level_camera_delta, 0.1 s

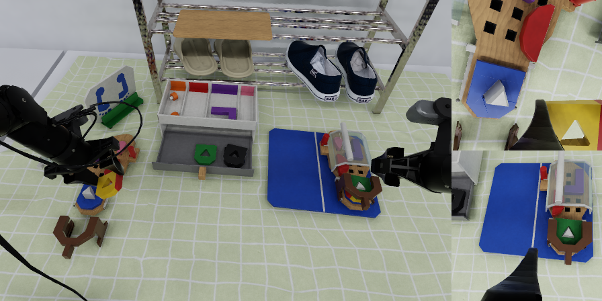R 288 373 283, -10 78 62, 99 13 0, 65. L -231 489 343, 32 93 17, 91 -36 23, 51. Camera 579, 2 77 64, 100 -2 0

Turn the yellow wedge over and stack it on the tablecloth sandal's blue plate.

R520505492504496485501 L460506507511525528459
